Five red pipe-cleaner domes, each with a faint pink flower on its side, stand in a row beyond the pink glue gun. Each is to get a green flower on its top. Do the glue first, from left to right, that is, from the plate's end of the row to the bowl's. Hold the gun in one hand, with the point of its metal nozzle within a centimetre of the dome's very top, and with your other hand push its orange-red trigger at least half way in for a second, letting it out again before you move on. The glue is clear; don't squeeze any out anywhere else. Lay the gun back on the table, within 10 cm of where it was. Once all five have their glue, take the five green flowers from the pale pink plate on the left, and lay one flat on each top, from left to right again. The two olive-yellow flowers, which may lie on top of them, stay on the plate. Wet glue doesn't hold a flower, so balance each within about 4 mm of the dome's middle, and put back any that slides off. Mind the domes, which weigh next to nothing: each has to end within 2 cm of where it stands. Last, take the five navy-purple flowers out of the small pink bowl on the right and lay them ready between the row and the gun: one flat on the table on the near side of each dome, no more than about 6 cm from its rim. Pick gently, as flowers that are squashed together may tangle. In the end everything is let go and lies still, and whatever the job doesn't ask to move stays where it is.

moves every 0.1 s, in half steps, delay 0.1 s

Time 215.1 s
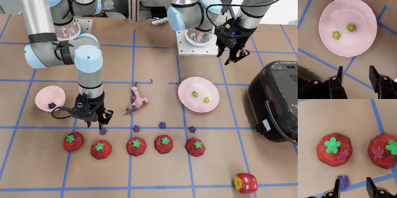C560 R461683319493596471402498519043 L586644379499600500448500585044

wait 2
R482500504502504500500
R430500520508512498500
R362498546518524496500
R296498580528536490500
R254496618536548486500
R300498604530540486500
R304498628530544482500
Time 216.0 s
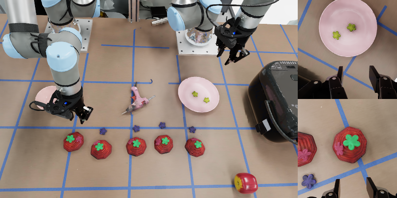C560 R439683326493598482405499532043 L586644379499600500448500585044

R324500640530544480500
R342502646528544480500
R376502626522538482500
R420502590516526486500
R454502554508516492500
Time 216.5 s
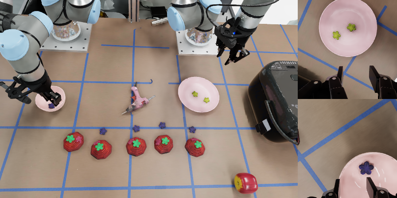C560 R413683346500600498415501552043 L586644379499600500448500585044

R478500528504508496500
R490500514
R496500506
hold
hold
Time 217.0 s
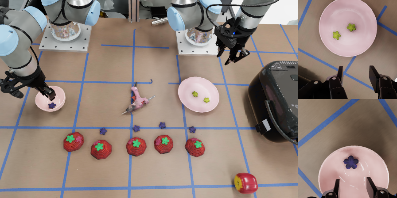C560 R408683351502600501417502556043 L586644379499600500448500585044

hold
hold
R500508500500500500483
R502518500500500500483
R502526500500500500483
R502534500
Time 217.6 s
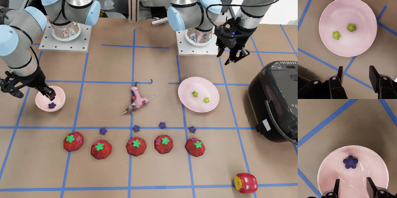C560 R408683351503600501417502556037 L586644379499600500448500585044

R502536500500500500495
R502536500
R502528500
R502528500
R502526500
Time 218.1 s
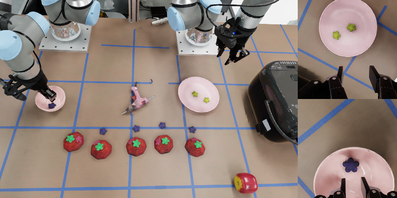C560 R408688351503600501417502556026 L586644379499600500448500585044

R502524500
R502524500
R502524500
R502522500
R502520500
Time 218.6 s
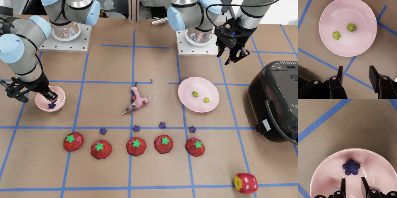C560 R409692352503600501417502556026 L586644379499600500448500585044

R502518498
R502518498
R500516498
R500514500
R500514500
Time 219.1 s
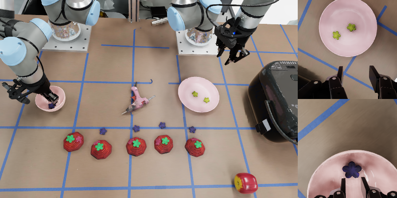C560 R409694351503600501417502556026 L586644379499600500448500585044

R500512500
R502510500
R502510500
R502510500
R500510500
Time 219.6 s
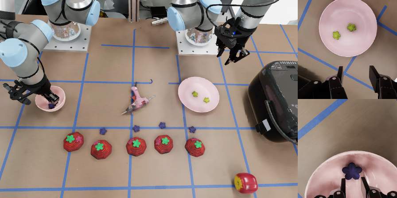C560 R409696352503600501417502556026 L586644379499600500448500585044

R502510500
R500510498
R502510498
R502510498
R502510500
